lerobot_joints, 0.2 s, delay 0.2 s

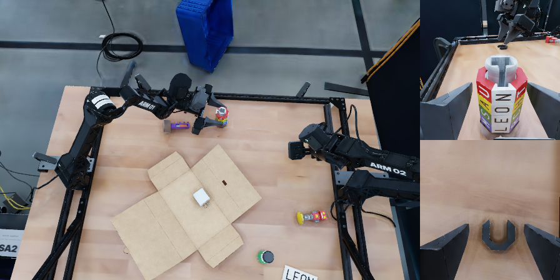R joints -34 60 22 -30 21 41, 169 -334 37, 49 7 -87, 14 -99 0, 61. L joints 43 133 69 45 51 15, 262 -19 61, -17 -96 -21, -98 17 -1, 61. Camera -224 7 992, 38 1 -92, 5 -100 1
{"right_j1.pos": -34.4, "right_j2.pos": 59.7, "right_j3.pos": 21.5, "right_j4.pos": -29.6, "right_j5.pos": 20.7, "right_j6.pos": 41.4, "right_grip.pos": 77, "left_j1.pos": 43.3, "left_j2.pos": 133.2, "left_j3.pos": 69.5, "left_j4.pos": 45.2, "left_j5.pos": 51.5, "left_j6.pos": 15.3, "left_grip.pos": 77}

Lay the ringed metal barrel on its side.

{"right_j1.pos": -34.9, "right_j2.pos": 59.4, "right_j3.pos": 19.9, "right_j4.pos": -28.3, "right_j5.pos": 20.7, "right_j6.pos": 41.5, "right_grip.pos": 77, "left_j1.pos": 43.3, "left_j2.pos": 133.2, "left_j3.pos": 69.5, "left_j4.pos": 45.2, "left_j5.pos": 51.5, "left_j6.pos": 15.3, "left_grip.pos": 77}
